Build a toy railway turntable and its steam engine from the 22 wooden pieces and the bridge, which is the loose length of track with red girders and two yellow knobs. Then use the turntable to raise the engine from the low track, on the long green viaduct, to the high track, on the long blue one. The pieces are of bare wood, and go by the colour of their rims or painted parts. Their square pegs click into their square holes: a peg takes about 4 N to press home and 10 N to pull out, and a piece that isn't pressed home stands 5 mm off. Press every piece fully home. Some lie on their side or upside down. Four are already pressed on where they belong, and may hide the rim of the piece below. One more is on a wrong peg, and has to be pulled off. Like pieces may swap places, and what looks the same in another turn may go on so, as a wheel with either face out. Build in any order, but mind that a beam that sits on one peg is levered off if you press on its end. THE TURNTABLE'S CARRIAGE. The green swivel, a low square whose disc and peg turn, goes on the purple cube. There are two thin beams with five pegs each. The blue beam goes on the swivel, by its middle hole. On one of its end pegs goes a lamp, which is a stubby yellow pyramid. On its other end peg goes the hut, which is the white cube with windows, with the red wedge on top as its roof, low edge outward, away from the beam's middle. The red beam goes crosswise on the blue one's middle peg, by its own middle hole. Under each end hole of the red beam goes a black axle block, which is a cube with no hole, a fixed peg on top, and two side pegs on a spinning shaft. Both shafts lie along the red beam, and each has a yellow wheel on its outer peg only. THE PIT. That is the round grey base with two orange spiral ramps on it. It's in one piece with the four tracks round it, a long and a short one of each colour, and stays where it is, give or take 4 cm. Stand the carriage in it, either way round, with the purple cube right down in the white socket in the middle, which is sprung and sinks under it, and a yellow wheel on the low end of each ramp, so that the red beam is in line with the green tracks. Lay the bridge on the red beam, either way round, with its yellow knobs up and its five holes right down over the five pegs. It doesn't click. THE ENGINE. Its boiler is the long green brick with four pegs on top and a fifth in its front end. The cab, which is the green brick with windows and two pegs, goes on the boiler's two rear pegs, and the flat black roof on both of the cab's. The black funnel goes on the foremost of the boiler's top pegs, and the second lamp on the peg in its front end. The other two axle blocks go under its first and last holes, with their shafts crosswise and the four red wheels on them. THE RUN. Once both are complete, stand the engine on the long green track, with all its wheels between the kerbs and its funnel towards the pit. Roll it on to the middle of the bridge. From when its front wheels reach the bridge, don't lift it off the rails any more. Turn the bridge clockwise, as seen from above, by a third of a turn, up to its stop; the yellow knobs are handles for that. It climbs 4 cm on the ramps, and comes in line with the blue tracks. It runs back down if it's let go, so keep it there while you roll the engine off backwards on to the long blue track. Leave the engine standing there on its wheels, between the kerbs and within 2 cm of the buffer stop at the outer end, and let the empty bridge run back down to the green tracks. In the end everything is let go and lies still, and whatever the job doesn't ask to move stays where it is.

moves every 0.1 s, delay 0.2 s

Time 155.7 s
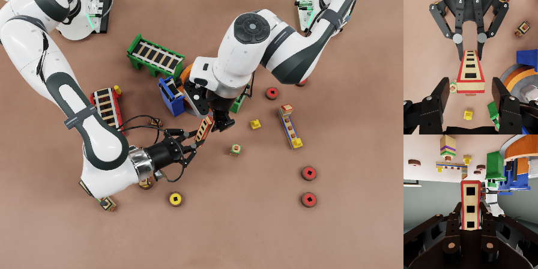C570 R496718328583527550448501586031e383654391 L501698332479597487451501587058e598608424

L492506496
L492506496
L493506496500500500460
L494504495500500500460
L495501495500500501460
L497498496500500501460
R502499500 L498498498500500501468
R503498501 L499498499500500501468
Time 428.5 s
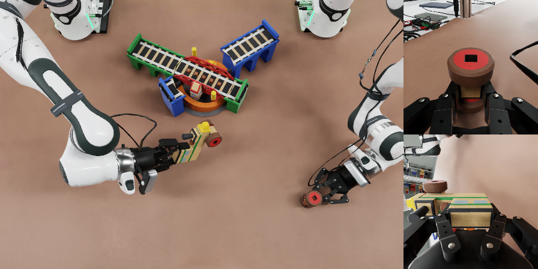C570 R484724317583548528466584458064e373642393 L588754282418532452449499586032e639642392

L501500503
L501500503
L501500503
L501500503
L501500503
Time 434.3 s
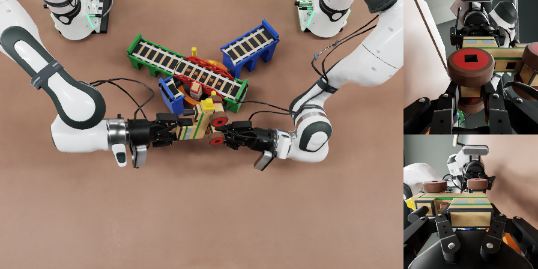C570 R489700328594529517476593473064e365624402 L505711330403478514525407526032e621642391

L500500503
L501500503
L501500503
L501500503
L501500502
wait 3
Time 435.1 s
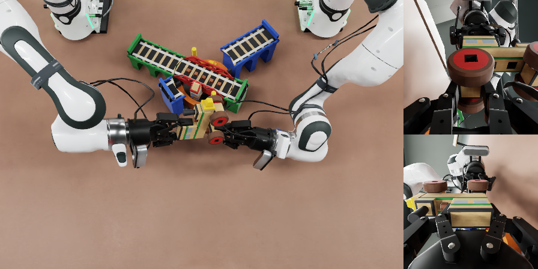C570 R489700328594529517476593473064e365624402 L505711331403478514525407525032e621642391

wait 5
L499498500
L496497499
L496497499
L496498499
L496499500
L496500500
L496500500
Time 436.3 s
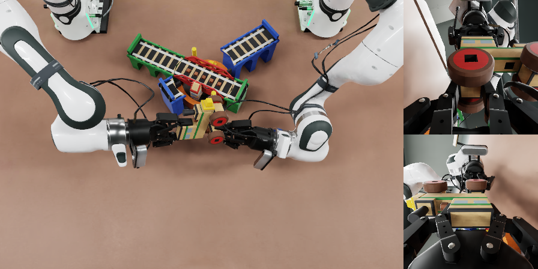C570 R489700328594529517476593473064e365624402 L505710331403478514525407526032e621641391

L496500500
L497500499
L498500498
L499500497
L500500497
L500500497
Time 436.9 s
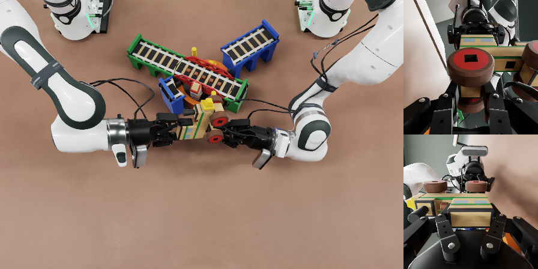C570 R489700328594529517476593473064e365624402 L504710331403478515525407526032e621641391

L500500497
L500500497
L500500497
L500500498
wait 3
L499500499
L498499499
L498499499
L498499499
L498499499
L497499499
L497499499
L497500499
L498500499
hold
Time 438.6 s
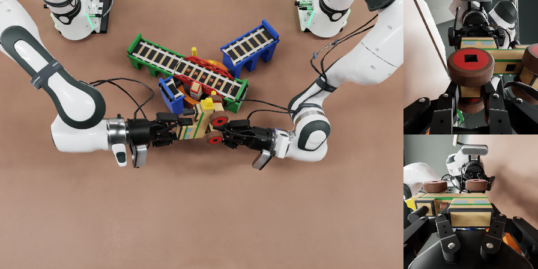C570 R489700328594529517476593473064e365624402 L503709330403478514525407526032e621641391

hold
L499500500
hold
hold
L499500500
L498500500
hold
hold
hold
L498500499
L498500499
L498500499
L498500499
L498500499
L498500499
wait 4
R502499501
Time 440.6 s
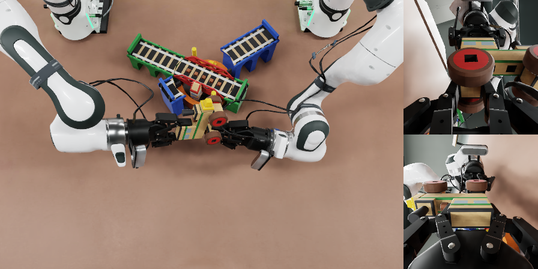C570 R488700328594530517475593473064e365624402 L502709330403479514524407526032e620641391

R502499501
R502499501
R502499501
R502500501
hold
R499501498 L504501499
R499501498 L501500499
R499501498 L498500498500500500490
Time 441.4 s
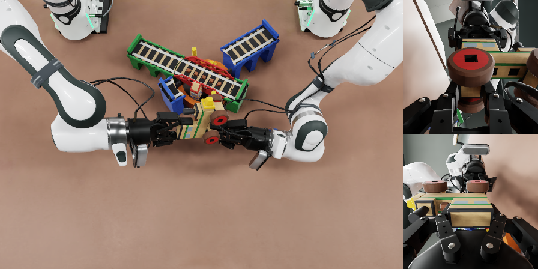C570 R489700328594530517476593472064e365624402 L501709330404478514525407526032e620642391

R499501498 L497500498
R499501498 L497499498
L497499498
L498499499
L498499499
L498499499
L498499499
L497499499
L497499499
L496499500
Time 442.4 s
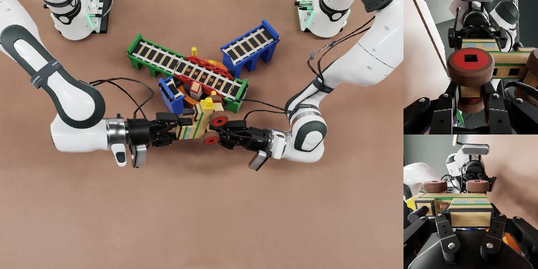C570 R489700328594530517475593473064e365624402 L501709330403478514525407526032e619642391

L495498500
L495498499
L496498500
L496498500
L496498500
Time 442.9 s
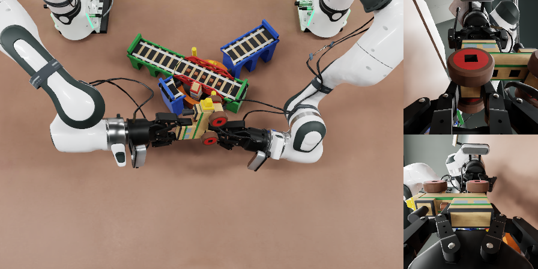C570 R488700328594530517475593473064e365624402 L500709330403478514525407526032e619642391

L496498500
L499499501
R502500501 L502500502
R502500501 L502500502
R502500501 L502500502
L502500502
L502499502
L502499502
L502499502
L502499502
L502499502
L502499502
L502499502
L502499502
L502499501
L502499501
L502498501
L501498501
L501498500
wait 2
L500499501500500500526
L500499501500500500526
L500499501500500500526
R498500499 L501502502500500499518
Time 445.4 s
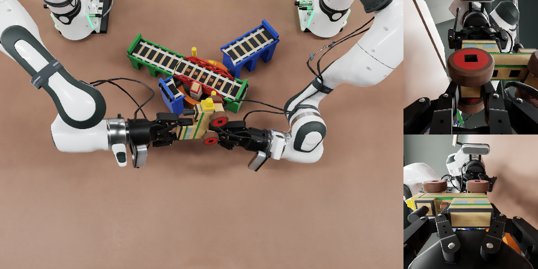C570 R489700328594530517476593473064e365624402 L500709330404477514525407525036e619642391

R493500494 L511508500500500498506
R490499491 L519512498
R491499492 L527513498
R492499494 L532513499
R495500505501502504490 L532512501
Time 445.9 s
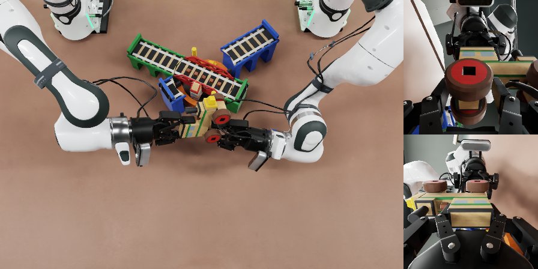C570 R490700329594529518476593473064e366624402 L501708329404477513526407525058e620642391

R498500517503502508490 L530512504499503498500
R502500537507503516490 L521511507498503498500
R504499555509505524490 L513509509498504498500
R505497572510508533490 L507508510498504498500
R503495583510510538490 L504508511498504497500
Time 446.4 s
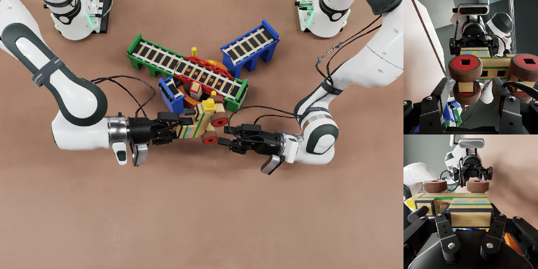C570 R490701332592535517468593480064e367620407 L510709326404476510526407525058e624642391

R497493588510513541490 L504508511498504497500
R490493587508516541490 L504509511498504497500
R481494581506519541490 L504507508499503498500
R475494576505520540490 L503505505
R469494571503522538490 L502502502
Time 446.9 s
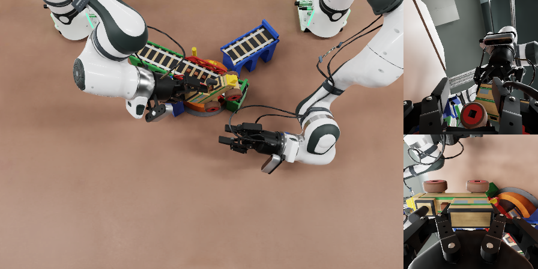C570 R496699362569571516428570499064e376603429 L511711328404477513525407525058e624642391

R466493568502523536490
R459493567501524535490
R454492566499524534490
R446492564497523532490
R440492563495523530490
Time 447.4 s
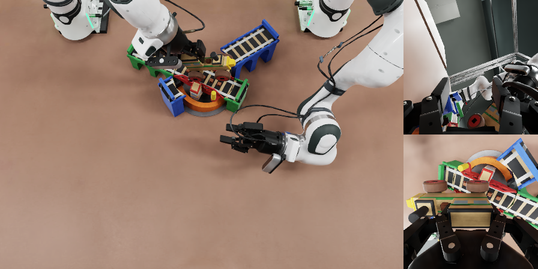C570 R489699388535593510408532521064e379595452 L511711328404478514525407525058e624642391

R432495558494519524490
R426497553493515518490
R416505544493509511490
R408512540494506505490
R421521529496505500490
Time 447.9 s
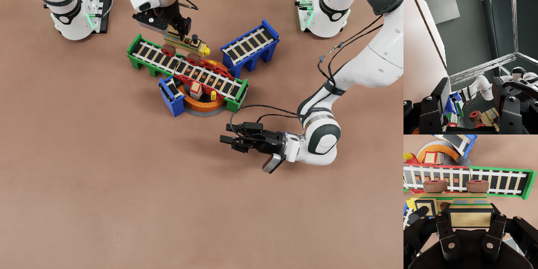C570 R471700411502600504409500541064e375593473 L512711328404478514525407525058e624642391

R436527518496503497490
R462526508497501496490
R482524504498501495490
R495517502500500495490
R502512502500500494490
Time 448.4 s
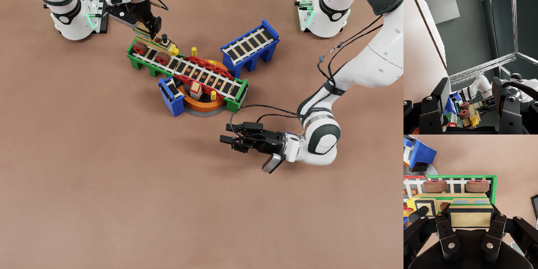C570 R445712419495600500411496545064e367596493 L511711328404478514525407525058e624642391

R506506503501500495490
R506503504501500495490
R506500504502500495490
R506499503501500495490
R506499503501500495490
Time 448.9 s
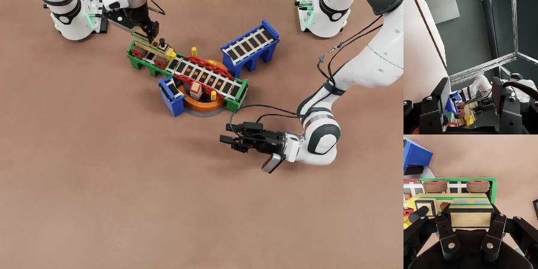C570 R444715419496600499411497545064e367596493 L511711328404478514525407525058e624642391

R505499503501500495490
R503499503501500496490
R501498502
R500498501
R499497500
